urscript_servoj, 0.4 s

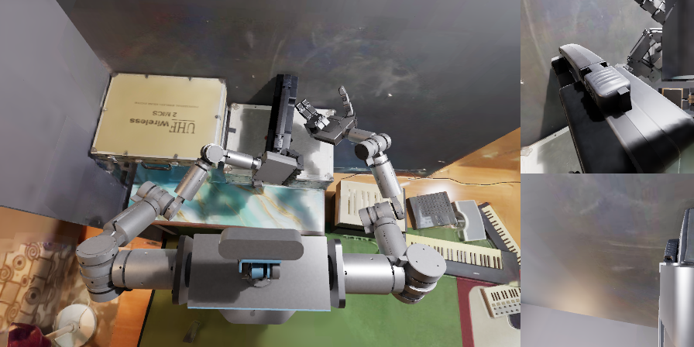R joints 151 -88 58 54 50 -60 -24, 663 -248 507, 57 41 71, 11 -90 43, 162, tips -100 3 163, -212 -170 119, -192 -196 119, -51 -80 43, -35 -101 42. L joints -134 -106 -63 53 -67 -70 -40, 441 -61 431, 90 3 -43, 14 -96 23, 76, tips -105 16 159, -145 128 145, -113 139 148, -47 84 41, -28 103 41. Camera -13 3 1482, 34 0 -94, 2 -100 1
servoj([2.6395, -1.5380, 1.0179, 0.9484, 0.8761, -1.0461, -0.4147]) # right
rq_move(0) # right
set_thumb([-0.100, 0.003, 0.163]) # right
set_index([-0.212, -0.170, 0.119]) # right
set_middle([-0.192, -0.196, 0.119]) # right
set_ring([-0.051, -0.080, 0.043]) # right
set_little([-0.035, -0.101, 0.042]) # right
servoj([-2.3473, -1.8572, -1.1013, 0.9289, -1.1755, -1.2175, -0.6987]) # left
rq_move(139) # left
set_thumb([-0.105, 0.016, 0.159]) # left
set_index([-0.145, 0.128, 0.145]) # left
set_middle([-0.113, 0.139, 0.148]) # left
set_ring([-0.047, 0.084, 0.041]) # left
set_little([-0.028, 0.103, 0.041]) # left

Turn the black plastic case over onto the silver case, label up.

servoj([2.5757, -1.5112, 0.9973, 1.1037, 0.7810, -1.0998, -0.2729]) # right
rq_move(1) # right
set_thumb([-0.101, 0.003, 0.163]) # right
set_middle([-0.191, -0.196, 0.119]) # right
set_little([-0.035, -0.101, 0.041]) # right
servoj([-2.5040, -1.8631, -1.1095, 0.7495, -1.2246, -1.3556, -0.5930]) # left
rq_move(162) # left
set_thumb([-0.106, 0.014, 0.159]) # left
set_index([-0.143, 0.126, 0.146]) # left
set_middle([-0.112, 0.137, 0.149]) # left
